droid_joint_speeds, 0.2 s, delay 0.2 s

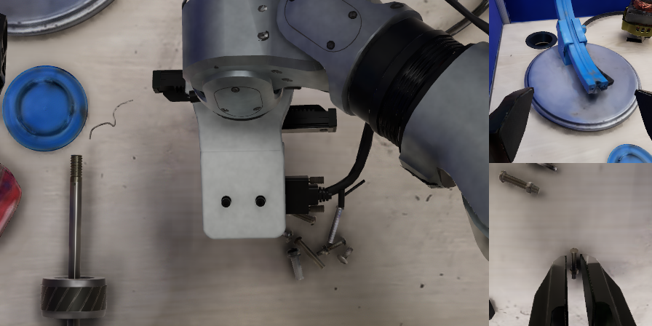R joints -90 -9 87 45 -11 -42 70, 226 25 13, -21 -2 -98, -4 100 -1, 9. L joints -3 8 32 -31 -1 37 -43, 286 223 92, 93 -22 -31, -22 -98 2, 82. Camera 172 -2 694, 5 4 -100, 5 -100 -4

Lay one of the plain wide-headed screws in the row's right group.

[-0.08, -0.13, -0.06, -0.28, 0.14, 0.13, 0.18, 0.89, 0.00, 0.00, 0.00, 0.00, 0.00, 0.00, 0.00, 0.00]
